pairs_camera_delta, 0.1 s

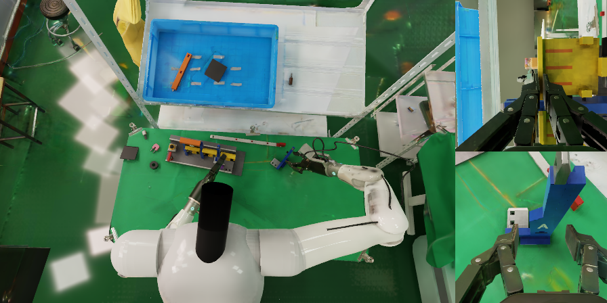R 304 32 1300, -49 -16 86, 64 -73 23, 53. L -19 26 1253, 52 -81 26, -1 30 95, 5. Camera 1347, 1 -30 -95

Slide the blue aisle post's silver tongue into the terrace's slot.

R: position x=+0 y=+0 z=+0 rotation rx=-0.1 ry=+0.0 rz=+0.1 grip=+1 | L: position x=-3 y=-5 z=+0 rotation rx=-0.4 ry=+0.5 rz=-0.2 grip=-5
